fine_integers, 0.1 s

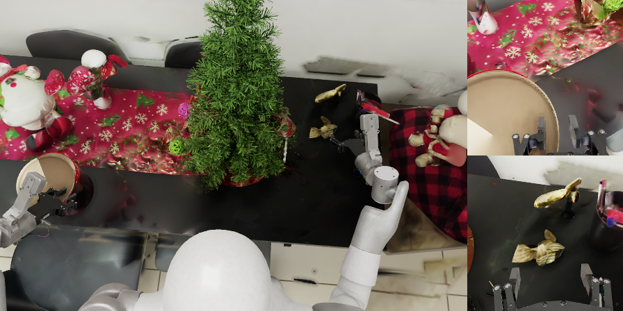R 572 -318 160, 79 23 -57, 28 -96 0, 71. L 294 475 187, 70 -32 -64, -41 -91 1, 27. Camera 20 -4 1299, 37 2 -93, 10 -100 2
57157,-31777,15967,-26451,-3769,-13769,7060,29373,47538,18748,26374,-5586,12234,2742

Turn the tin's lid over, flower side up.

57157,-31777,15967,-26451,-3769,-13769,7060,29395,47539,19950,26376,-5605,12223,2766
